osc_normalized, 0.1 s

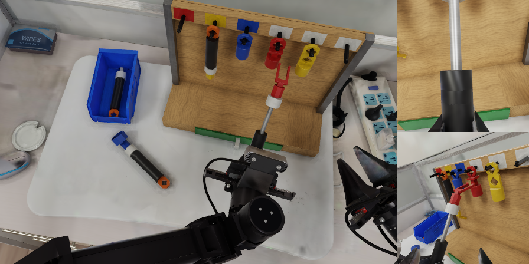R 361 -212 273, 70 70 9, 69 -65 -33, 48. L 387 -63 159, 97 -4 -25, -7 -99 -11, 24. Camera 120 1 817, 40 8 -91, 19 -98 0

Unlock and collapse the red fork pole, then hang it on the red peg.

[0.021, -0.017, 0.016, 0.054, 0.077, -0.013, -0.10, 0.023, -0.026, 0.068, 0.097, -0.015, -0.031, 1.00]
